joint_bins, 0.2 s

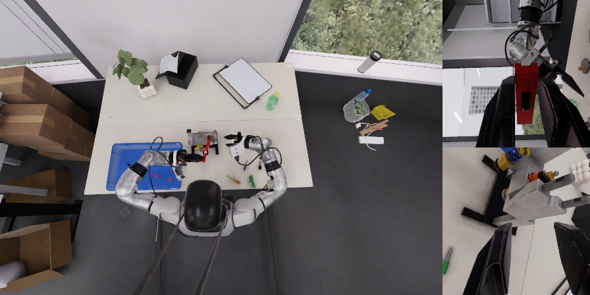R joints -56 -63 32 7 18 -19 64, 325 -73 182, 26 79 -56, 67 26 69, 35. L joints -72 88 -61 -14 3 -57 9, 213 32 280, 5 -100 1, 1 -1 -100, 18. Camera 19 -43 1053, 30 0 -95, 3 -100 1

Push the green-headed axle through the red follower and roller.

110 138 156 137 111 175 148 111 128 128 128 128 128 128 128 10
